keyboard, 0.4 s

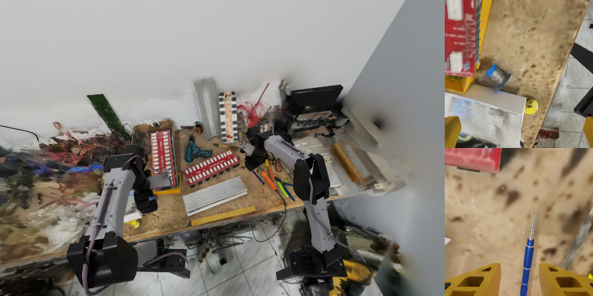R 151 806 520, -11 99 8, 78 4 62, 28. L -287 682 306, -1 100 6, 40 5 -92, 94. Camera 866, 0 78 62, 100 0 0

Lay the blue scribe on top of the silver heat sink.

R> d1 f12 w1 e2
